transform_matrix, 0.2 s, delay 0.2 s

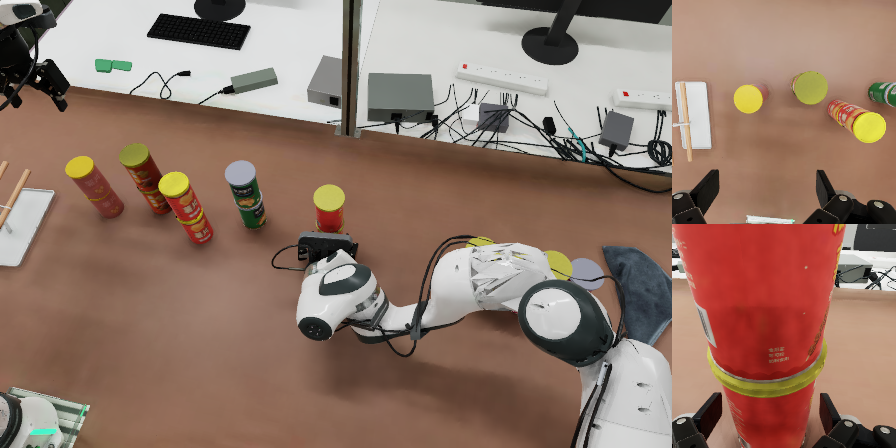R 592 -27 40, 88 9 -47, 11 -99 1, 88. L 541 525 444, -7 0 -100, 9 -100 0, 88. Camera 34 -155 1083, 49 10 -86, 20 -98 0
right matrix: 0.468 0.110 0.877 0.592 0.057 -0.994 0.095 -0.027 0.882 0.006 -0.472 0.040; gripper: 0.088
left matrix: 0.993 0.089 -0.074 0.541 0.089 -0.996 -0.003 0.525 -0.074 -0.003 -0.997 0.444; gripper: 0.088

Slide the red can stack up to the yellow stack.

right matrix: 0.471 0.084 0.878 0.587 0.044 -0.996 0.072 -0.037 0.881 0.005 -0.473 0.045; gripper: 0.027
